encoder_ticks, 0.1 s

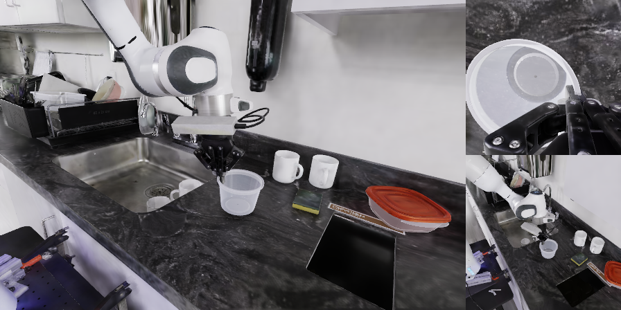R joints 2 0 -21 -142 -11 146 -24, 462 -168 217, 4 -13 -99, -23 96 -14, 3. Camera 13 -471 497, 80 48 -36, 54 -84 7
2074,2048,1814,431,1918,3715,1778,3

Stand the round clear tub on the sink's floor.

2075,2002,1817,452,1902,3644,1784,0
